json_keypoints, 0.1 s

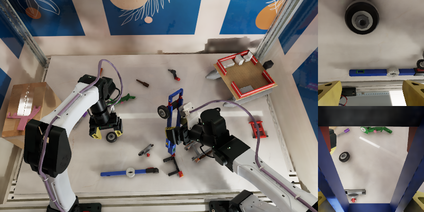R 276 -72 181, 51 70 -50, 65 -70 -31, 64. L 273 176 103, -36 -11 -93, 12 -99 7, 64. Camera -37 -10 905, 48 -1 -88, -2 -100 0
{"right": {"points": [214.2, -155.6, 240.3, 248.7, -42.4, 193.8, 303.0, -100.8, 167.6]}, "left": {"points": [316.1, 189.4, 214.4, 277.6, 134.7, 106.3, 267.5, 217.8, 100.4]}}

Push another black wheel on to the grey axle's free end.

{"right": {"points": [214.2, -155.6, 240.3, 262.0, -56.7, 187.4, 289.6, -86.5, 174.0]}, "left": {"points": [333.2, 187.5, 189.8, 305.8, 138.1, 75.7, 295.1, 222.5, 73.4]}}
